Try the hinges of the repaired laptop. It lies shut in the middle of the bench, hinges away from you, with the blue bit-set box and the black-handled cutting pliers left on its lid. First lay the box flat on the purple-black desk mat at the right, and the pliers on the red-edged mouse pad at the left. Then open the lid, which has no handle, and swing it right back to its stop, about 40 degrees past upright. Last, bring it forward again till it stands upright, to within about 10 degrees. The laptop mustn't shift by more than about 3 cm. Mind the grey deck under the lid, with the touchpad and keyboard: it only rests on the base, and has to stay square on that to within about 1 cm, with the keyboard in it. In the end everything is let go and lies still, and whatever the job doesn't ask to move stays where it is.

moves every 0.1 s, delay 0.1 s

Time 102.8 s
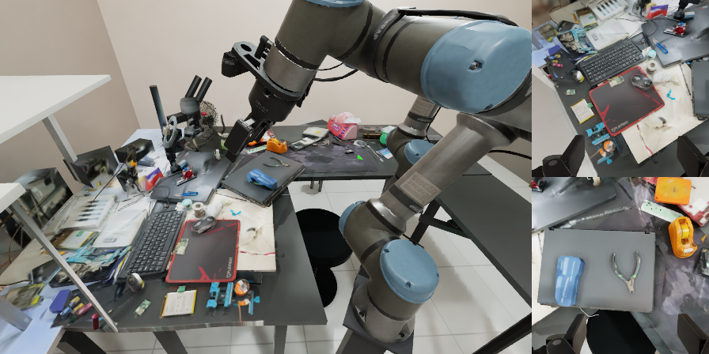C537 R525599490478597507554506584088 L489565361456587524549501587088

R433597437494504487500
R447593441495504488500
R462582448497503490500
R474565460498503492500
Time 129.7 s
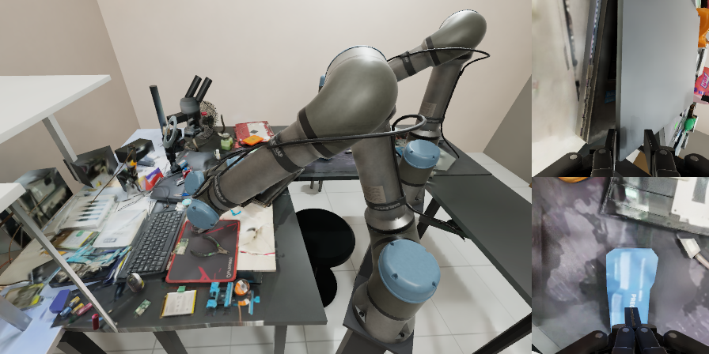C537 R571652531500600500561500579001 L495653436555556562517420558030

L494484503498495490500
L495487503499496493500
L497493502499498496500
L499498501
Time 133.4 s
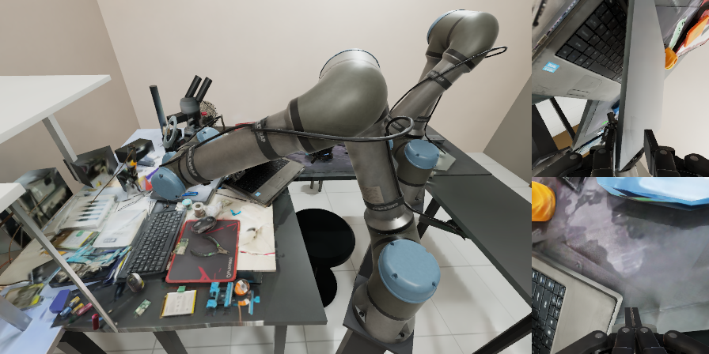C537 R557660495462591519587542474001 L482628447557543570459441570030

R491509492499515506500 L490490507497495494500
R492509495499513504500 L492492506497496495500
R492509495500513504500 L492492506497496495500
R491509495500514505500 L491492507497496495500
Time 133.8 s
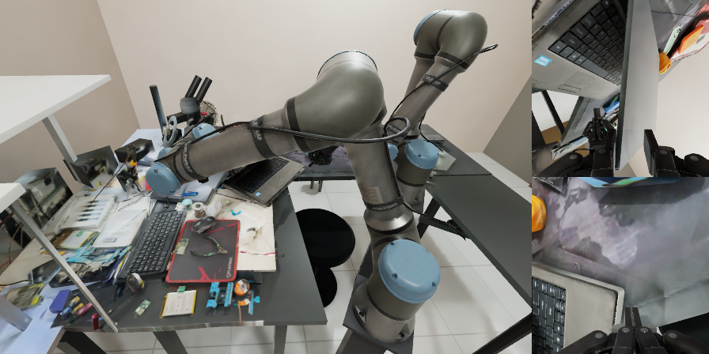C537 R554662492460588525578547459001 L479625449556542571452446570030

R491509495500513505500 L491493507498496495500
R493510498499507503500 L491493507497496495500
R493512499 L491494506497496495500
R492514500 L489492508496495495500
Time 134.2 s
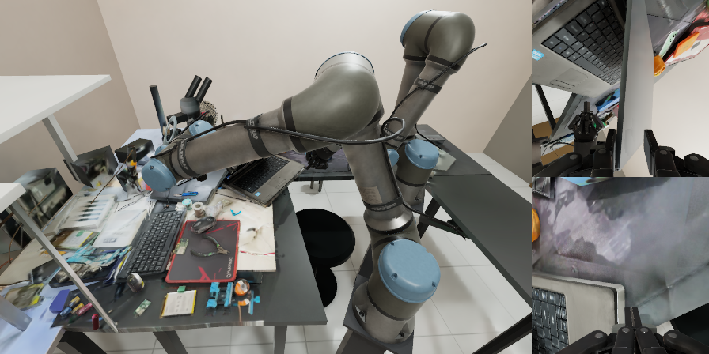C537 R551666491459587529570550449001 L476622451555541572446452569030

R492514500 L490493507497495495500
R494508501 L489493508497495495500
R495504501 L488493508497495495500
R497500501 L490495507497497496500
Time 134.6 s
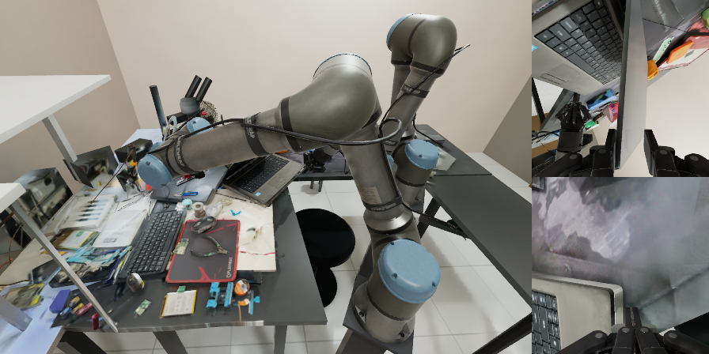C537 R549670491459587529570550449001 L472620454553541574439458567030

R498501501 L490495507497496496500
L490495507496496496500
L491496506497496496500
L490496507497497496500
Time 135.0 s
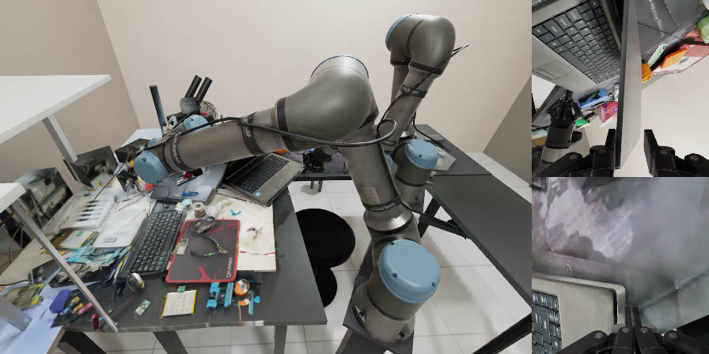C537 R548670491459587529570550449001 L469618457552542575433465566030

L489496508497496496500
L486495509495495495500
L490497507496496497500
L490497507498496496500
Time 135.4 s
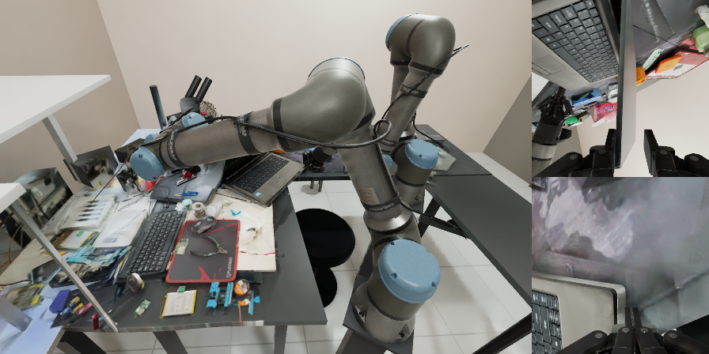C537 R548670491459587529570550449001 L465616459550542575428471564030

L489497507499495496500
L486496509499493495500
L489497507498495496500
L489498507498494496500
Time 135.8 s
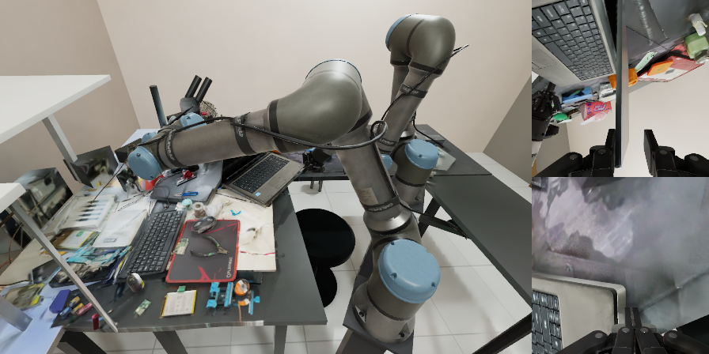C537 R548670491459587529570550449001 L461615462547541578423476559030

L488499507498494496500
L486499509498492495500
L491499506499495497500
L491500506499495496500
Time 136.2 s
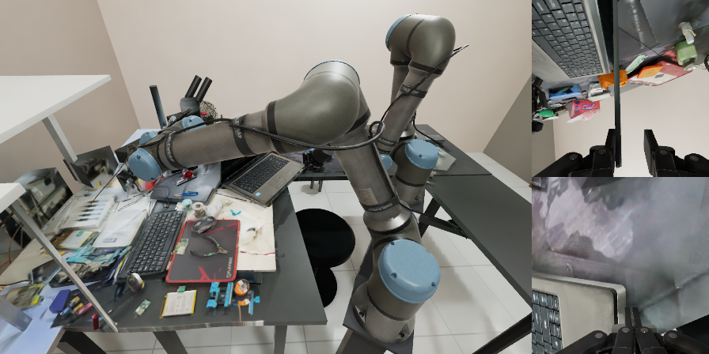C537 R548670491459587529570550449001 L457614465543541580418482554030

L489500507498494496500
L486500509497492495500
L485500509497492495500
L486502509498492494500
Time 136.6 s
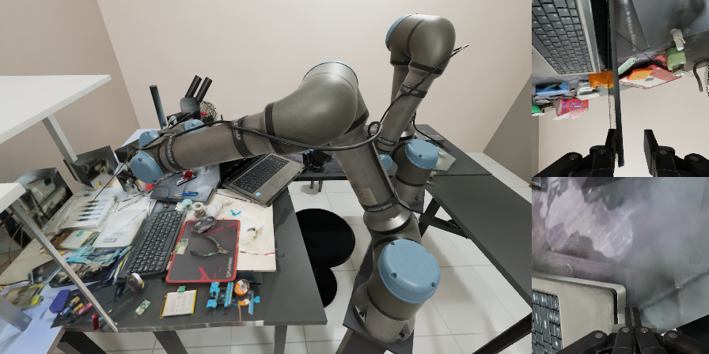C537 R548670491459587529570550449001 L452614467539541583413487547030

L486502509498493494500
L486503509499492494500
L486503509499492493500
L486503509500492492500
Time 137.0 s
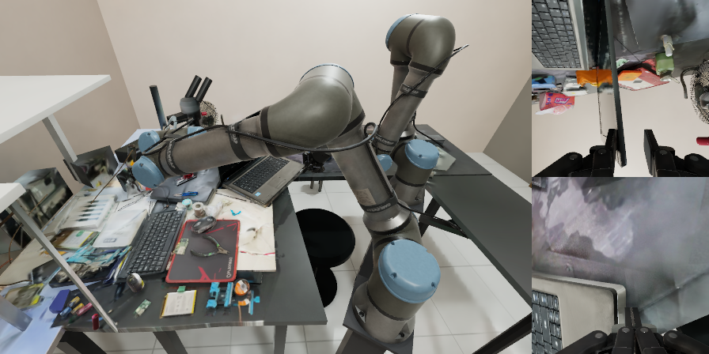C537 R548670491459587529570550449001 L447614470534540585408494539030

L487504509499492492500
L487505509499492493500
L487505509499492493500
L487506508499492493500
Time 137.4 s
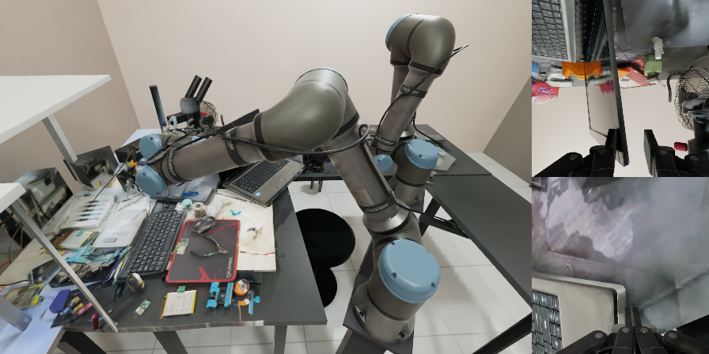C537 R548670491459587529570550449001 L442615474528538588404503529030

L487507508499491492500
L487507508498491493500
L487508508498491492500
L487508508497492492500
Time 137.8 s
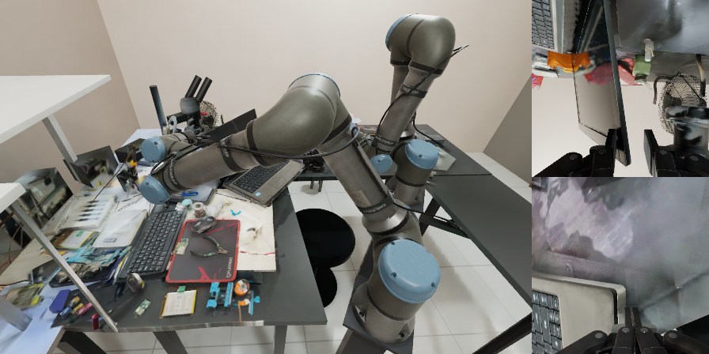C537 R548670491459587529570550449001 L438617477522537590403512519030

L487509508497492492500
L487509508497493492500
L488510508498493492500
L488510508498493491500
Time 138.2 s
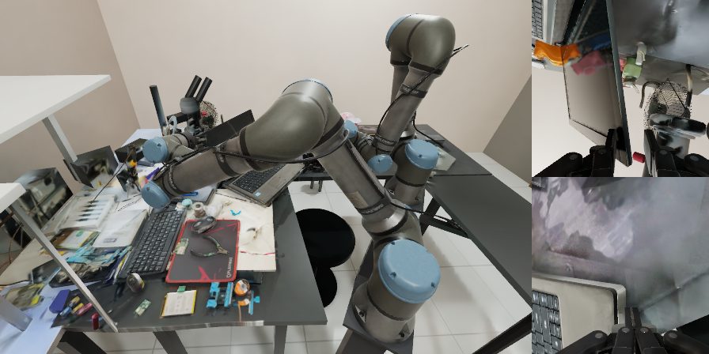C537 R548670491459587529570550449001 L433620480517537591403523509030

L489510507498493491500
L489510507498494492500
L490509506498495493500
L491509505498495494500
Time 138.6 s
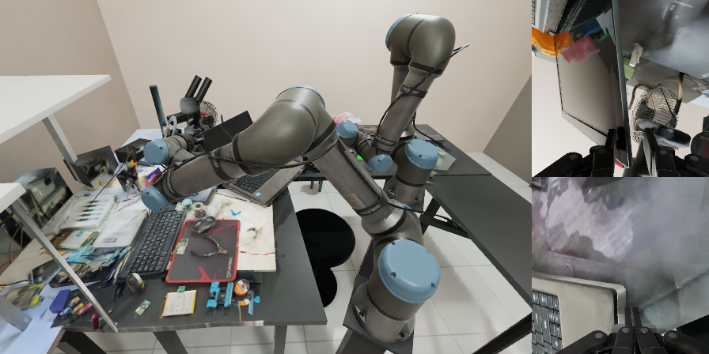C537 R548670491459587529570550449001 L429623482514538592406533501030

L493508504498495494500
L494508504498496495500
L494507504498496495500
L494507503498497496500
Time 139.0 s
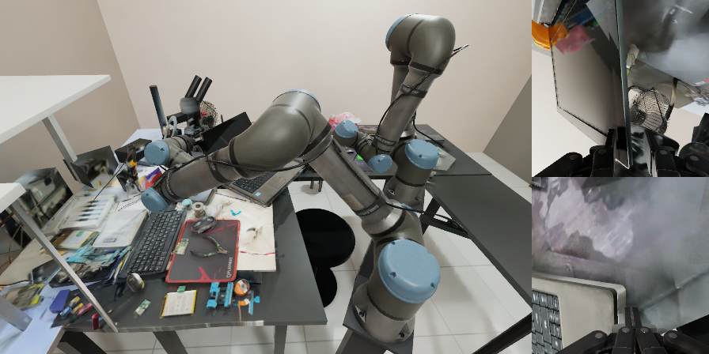C537 R548670491459587529570550449001 L427625484511539592408539495030

L495506503498497496500
L495506503498497497500
L496505502499497497500
L497505502499498497500
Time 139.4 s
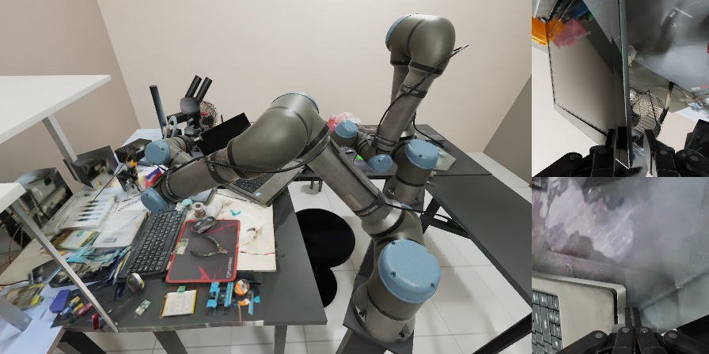C537 R548670491459587529570550449001 L425627485510540591410543491030

L497505501499498497500
L497505501499498497500
L497505501499498498500
L497504501499498498500
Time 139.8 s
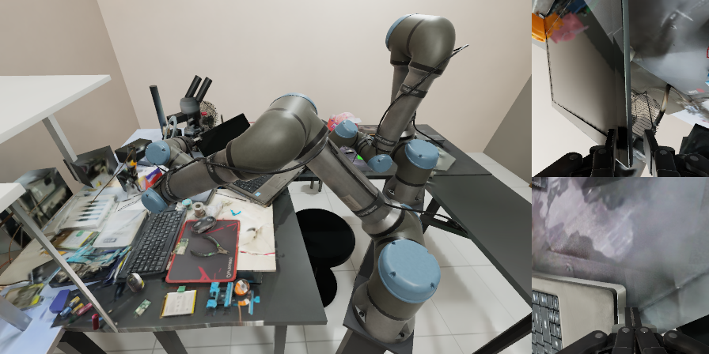C537 R548670491459587529570550449001 L424628485509540591412546488030

L497504501
L497503501499498499500
L498504501
L498504501499498498500
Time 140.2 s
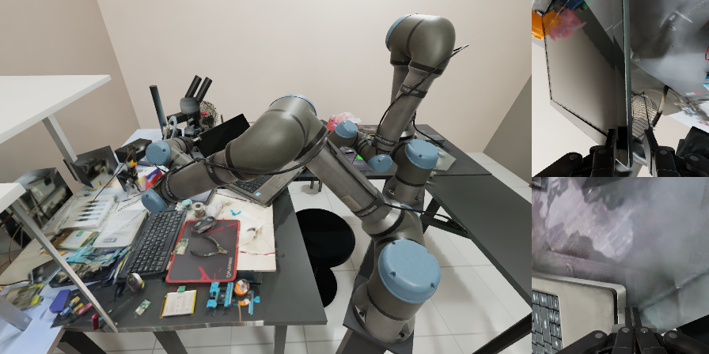C537 R548670491459587529570550449001 L424629486508541591413548486030

L498504501
L497503501499499498500
L497503501499499499500
L498504501498498498500
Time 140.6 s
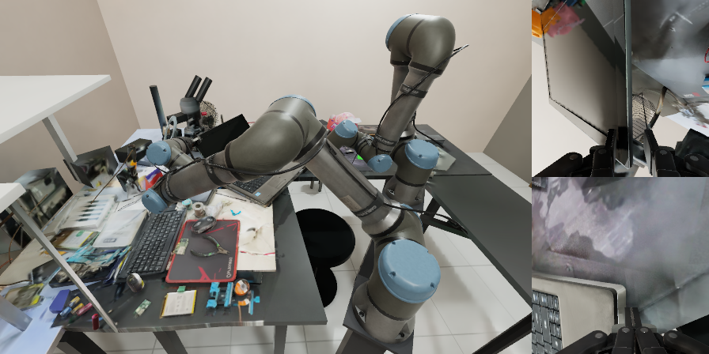C537 R548670491459587529570550449001 L423629486507541591414549485030

L498504501
L498504501
L498503501500499499500
L499503500
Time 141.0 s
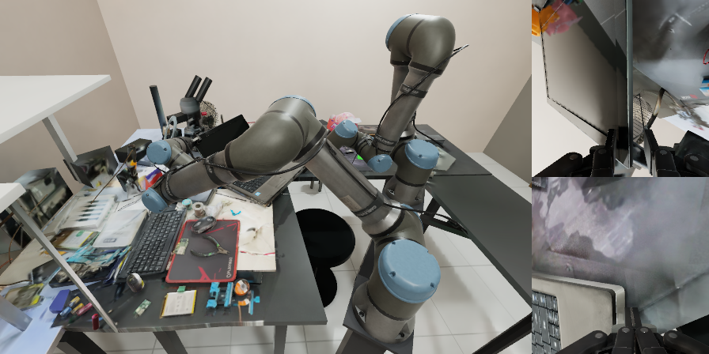C537 R548670491459587529570550449001 L423630487507542590415550483030

L499502500
hold
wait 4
L505499502501502499500
L510496504504505499500
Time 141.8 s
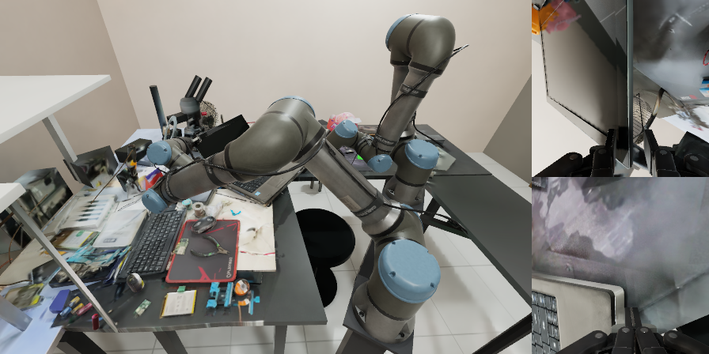C537 R548670491459587529570550449001 L422630487506542591416551482030

L515493506506507499500
L511494505505505499500
L509492500503505503500
L509491495502505507500
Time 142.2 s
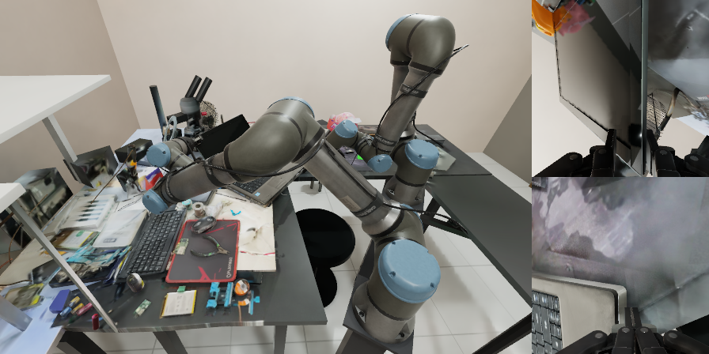C537 R548670491459587529570550449001 L426629488513537592415553490030

L511487492503506510500
L511485492503506509500
L511485493503506509500
L511485492503506509500
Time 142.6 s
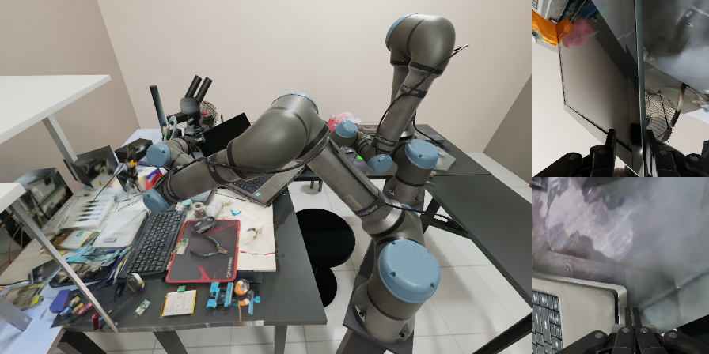C537 R548670491459587529570550449001 L430626486515536592410544498030

L511485492503506510500
L511485492503506510500
L511486491502505510500
L512486491502505510500
